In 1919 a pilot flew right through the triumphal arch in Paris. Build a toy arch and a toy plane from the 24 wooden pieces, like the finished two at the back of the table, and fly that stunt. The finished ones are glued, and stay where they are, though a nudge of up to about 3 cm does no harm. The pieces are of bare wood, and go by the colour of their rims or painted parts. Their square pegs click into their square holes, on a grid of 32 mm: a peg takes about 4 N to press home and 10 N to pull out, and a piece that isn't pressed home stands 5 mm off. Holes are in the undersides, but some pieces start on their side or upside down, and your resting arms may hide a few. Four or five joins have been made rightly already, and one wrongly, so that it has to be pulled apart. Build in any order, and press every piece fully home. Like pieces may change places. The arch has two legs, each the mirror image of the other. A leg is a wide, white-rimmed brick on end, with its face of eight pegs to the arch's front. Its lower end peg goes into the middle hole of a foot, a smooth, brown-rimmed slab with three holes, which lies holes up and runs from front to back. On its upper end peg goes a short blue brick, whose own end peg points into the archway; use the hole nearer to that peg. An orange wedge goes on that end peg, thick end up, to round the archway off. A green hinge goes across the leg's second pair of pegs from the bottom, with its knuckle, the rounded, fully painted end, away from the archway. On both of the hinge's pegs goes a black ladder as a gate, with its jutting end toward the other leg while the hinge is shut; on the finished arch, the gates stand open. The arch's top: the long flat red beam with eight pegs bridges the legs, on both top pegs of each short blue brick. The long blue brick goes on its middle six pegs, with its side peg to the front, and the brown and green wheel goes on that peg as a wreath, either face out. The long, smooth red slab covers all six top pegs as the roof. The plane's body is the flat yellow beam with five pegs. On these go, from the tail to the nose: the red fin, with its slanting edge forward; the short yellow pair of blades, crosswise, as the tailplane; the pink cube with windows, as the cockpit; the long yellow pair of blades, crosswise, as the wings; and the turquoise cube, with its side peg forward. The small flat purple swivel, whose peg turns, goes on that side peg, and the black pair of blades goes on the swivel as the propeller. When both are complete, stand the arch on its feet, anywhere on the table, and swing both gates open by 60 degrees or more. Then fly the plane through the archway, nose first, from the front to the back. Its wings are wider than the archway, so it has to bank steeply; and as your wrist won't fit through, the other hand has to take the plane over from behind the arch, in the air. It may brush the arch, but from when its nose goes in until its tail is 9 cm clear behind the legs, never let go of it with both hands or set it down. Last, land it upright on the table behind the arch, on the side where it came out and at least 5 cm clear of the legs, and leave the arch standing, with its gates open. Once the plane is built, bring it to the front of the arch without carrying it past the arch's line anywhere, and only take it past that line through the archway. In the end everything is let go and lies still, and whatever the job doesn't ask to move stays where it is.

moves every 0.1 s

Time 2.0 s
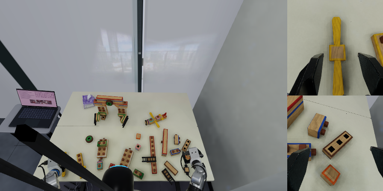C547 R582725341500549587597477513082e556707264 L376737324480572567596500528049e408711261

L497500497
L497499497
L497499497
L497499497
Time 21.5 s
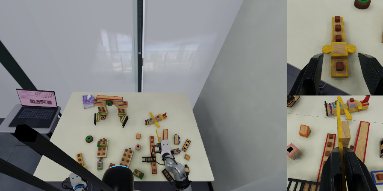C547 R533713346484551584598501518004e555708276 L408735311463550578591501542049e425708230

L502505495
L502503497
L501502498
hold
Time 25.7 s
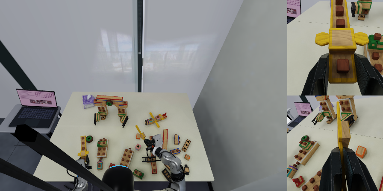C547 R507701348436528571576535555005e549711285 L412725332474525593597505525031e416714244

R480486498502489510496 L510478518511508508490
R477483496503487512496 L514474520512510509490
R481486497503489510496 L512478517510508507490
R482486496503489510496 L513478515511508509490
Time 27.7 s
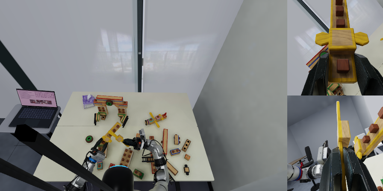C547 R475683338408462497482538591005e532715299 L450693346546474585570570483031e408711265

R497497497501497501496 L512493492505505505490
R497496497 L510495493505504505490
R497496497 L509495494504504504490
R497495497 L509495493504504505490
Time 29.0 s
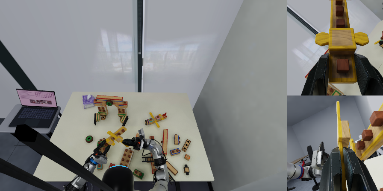C547 R474682337408461495479537591005e531714300 L455692342555474580562577483031e407710265

L500498500
hold
hold
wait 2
R500501503499499500496
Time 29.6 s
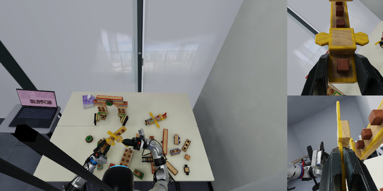C547 R474682337408461495479537591005e531714300 L455692342555474579562577483031e407710265

R499502506498498501496
R499503508497498502496
R499504508497499501496
R499505508
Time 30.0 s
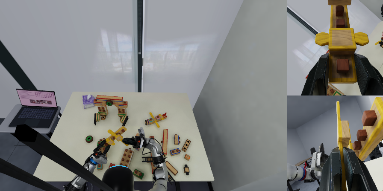C547 R474683339409459493476539589005e530713301 L455692342555474579562577483031e407710265

R498504507
R498504506
R499503504
R499502503
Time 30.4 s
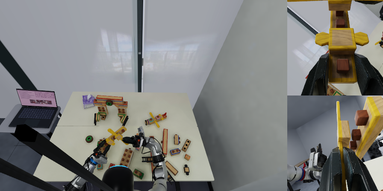C547 R474683340409459493476540588005e529713302 L455692342555474579562577483031e407710265

R499501501
hold
hold
hold
R501501499502501500496
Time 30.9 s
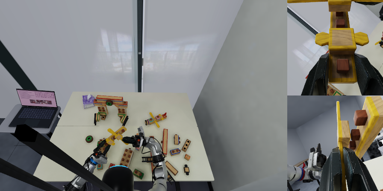C547 R473684341409459494476540589005e529712302 L455692342555474579562577483031e407710265

R502501498
R501501499
R501501501
R500502502
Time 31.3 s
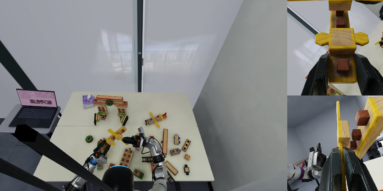C547 R474683340409459493476538589005e529713302 L455692342555473579562577483031e407710265

R500502502
hold
hold
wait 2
R500500501
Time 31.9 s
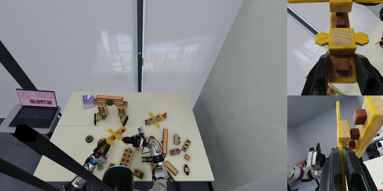C547 R474684341409459494476538589005e529713302 L455692342555473579562577483031e407710265

R501500502500499500496
R500501502
R500502502
R500501502
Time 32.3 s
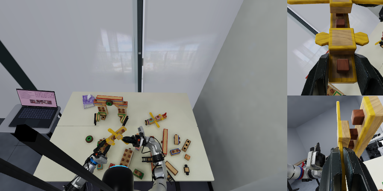C547 R474684341409459493476539589005e529712303 L455692342555473579562577483031e407710265

hold
R500500501
hold
hold
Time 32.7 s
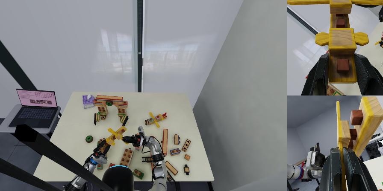C547 R474684342409459493476538589005e529712303 L455692342555473579562577483031e407710265

R500501501
hold
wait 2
R499501501
hold
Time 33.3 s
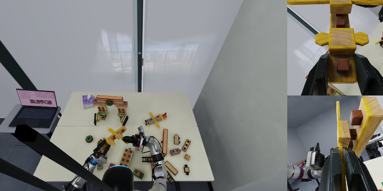C547 R474684342409459493475538589005e529712303 L455692342554474580562577483031e407710265

R500501501
R500501502
R500501502
hold
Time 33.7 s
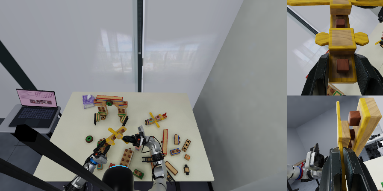C547 R474684342409459493476538589005e529712304 L455692342554474580562577483031e407710265

hold
hold
hold
R499501502 L501499499
R499503505500501499496 L501498499
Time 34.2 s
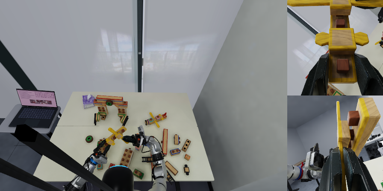C547 R474684343409458493475538589005e528711304 L455692342554474580562577483031e407710265

R498505508 L501497499501501500490
R499505507499502498496 L501497499
R499506507499503498496 L503496497502502500490
R500507506498503497496 L505493495503503499490
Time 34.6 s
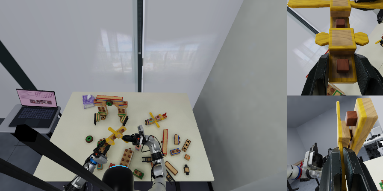C547 R473685344409459492475538589005e528711305 L454692343554474580562577483031e407710265

R500506506498503497496 L505493495503503499490
R500506505498503498496 L505493496503503499490
R500506505498503498496 L505494496503503499490
R500505505499503498496 L505494496502502499490
